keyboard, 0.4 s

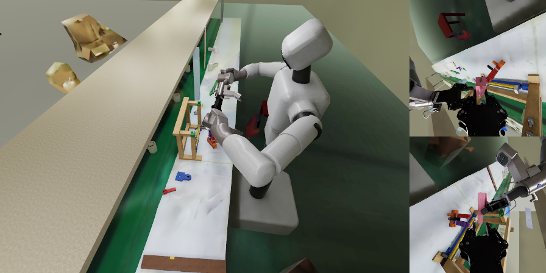R 57 700 844, -27 59 -76, -52 -76 -40, 29. L 64 707 788, 9 72 68, -47 64 -61, 22. Camera 906, 0 71 70, 100 0 0

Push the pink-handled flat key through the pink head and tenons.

R> a5 f8 s11 j1 L> x22
